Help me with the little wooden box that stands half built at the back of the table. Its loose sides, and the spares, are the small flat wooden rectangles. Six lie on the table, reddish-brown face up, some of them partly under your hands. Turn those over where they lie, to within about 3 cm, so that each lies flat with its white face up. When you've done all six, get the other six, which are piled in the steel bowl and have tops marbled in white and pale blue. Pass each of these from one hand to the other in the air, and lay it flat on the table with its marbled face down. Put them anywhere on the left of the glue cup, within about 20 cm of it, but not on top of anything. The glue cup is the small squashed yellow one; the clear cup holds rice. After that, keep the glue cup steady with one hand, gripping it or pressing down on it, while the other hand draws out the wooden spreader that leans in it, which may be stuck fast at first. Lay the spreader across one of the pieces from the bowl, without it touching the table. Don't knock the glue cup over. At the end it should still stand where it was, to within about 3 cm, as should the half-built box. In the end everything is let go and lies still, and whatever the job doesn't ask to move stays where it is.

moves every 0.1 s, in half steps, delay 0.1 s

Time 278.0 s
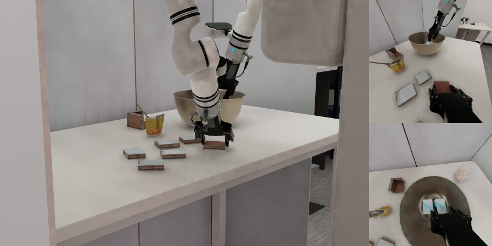C512 R524566632473591531576500565046e594466606 L519581560515571569598501478058e489473509

L499496504
L499498504
L498500503
L499502502498502499500e487500490
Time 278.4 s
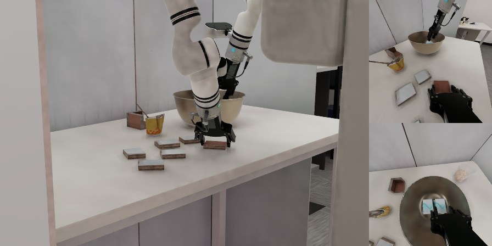C512 R524566632473591531576500565046e594466606 L519582560515571569598501478061e489474509

L500506500e486500489
L494506501
L497504500
L500504500498500499494
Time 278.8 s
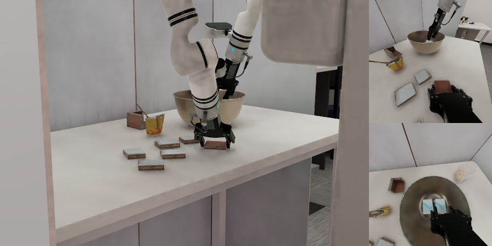C512 R524566632473591531576500565046e594466606 L519582560516571569597500478061e487474507

L501504498498500499494
L500502500500500500488
L500500500500500500488
L500492500500500500488
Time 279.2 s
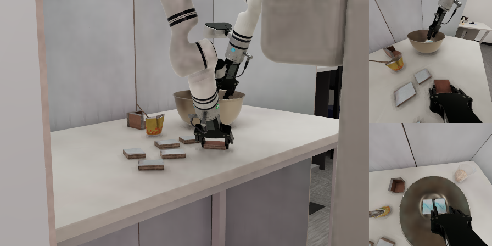C512 R524566632473591531576500565046e594466606 L519583560516571568597500477055e487474507

L500484500498498499494
L495478503498480480494e471492479
L495474503496462463494e459500462
L493480499492444443504
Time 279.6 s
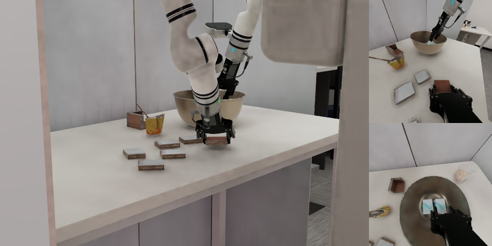C512 R524566632473591531576500565046e594466606 L520579561517571569599489487055e484473505

L499484502492432430500
L494488501490430426500
L499490502490430423500
L495490503489432424500
